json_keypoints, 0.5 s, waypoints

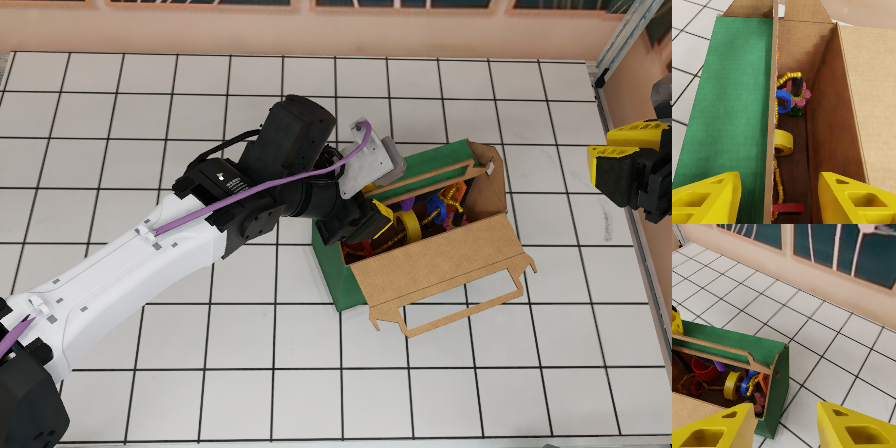R 332 -325 361, 71 52 -48, 59 -81 0, 30. L 344 -95 222, 24 -77 -60, -94 -34 6, 40. Camera 1 -4 859, 44 -5 -90, -3 -100 5
{"right": {"points": [247.2, -387.0, 418.6, 317.6, -304.6, 361.4, 346.9, -344.8, 361.2]}, "left": {"points": [315.7, -3.0, 293.6, 316.2, -105.0, 223.5, 372.6, -84.7, 220.2]}}

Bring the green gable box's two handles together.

{"right": {"points": [247.2, -387.0, 418.5, 317.4, -304.2, 361.4, 347.1, -344.9, 361.1]}, "left": {"points": [200.5, 96.7, 414.2, 224.7, -0.8, 341.8, 279.2, 19.0, 358.6]}}
